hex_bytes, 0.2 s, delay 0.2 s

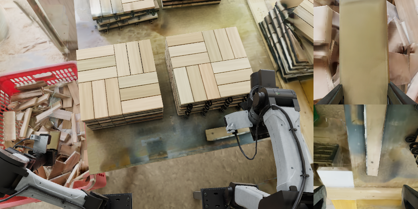R 330 751 213, 27 96 4, -20 1 98, 79. L -477 1056 166, 2 89 45, 100 -1 -3, 44. Camera 1294, 0 94 35, 100 0 0

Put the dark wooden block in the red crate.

8008008008008008002F97FD802803800800800FFF
